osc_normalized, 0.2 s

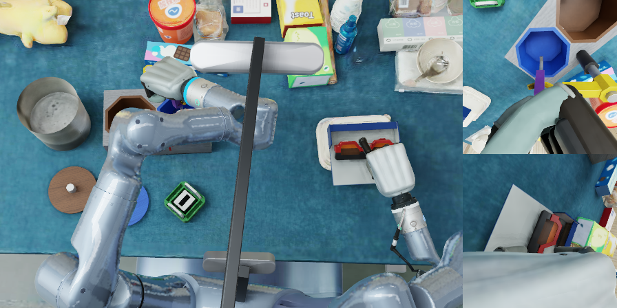R 375 -268 114, 44 42 -79, 64 47 61, 39, tips -16 99 121, -28 133 136, -31 81 85, -49 78 81, -63 79 64. L 434 158 223, 19 -21 -96, 63 77 -4, 11, tips 14 101 111, 35 116 132, 29 80 71, 47 78 67, 63 84 55. Camera -44 -4 1356, 30 3 -95, 10 -99 0

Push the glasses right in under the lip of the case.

[-0.014, 0.013, -0.002, -0.042, 0.011, 0.024, -0.10, -0.003, -0.007, 0.011, 0.000, 0.013, 0.002, 0.000, 0.000, 0.000, 0.000, 0.000, 0.000, 0.000, 0.000, 0.000, 0.000, 0.000, 0.000, 0.000, 0.000, 0.000, 1.00, 0.000, 0.000, 0.000, 0.000, 0.000, 0.000, 0.000, 0.000, 0.000, 0.000, 0.000, 0.000, 0.000, 0.000, 0.000]
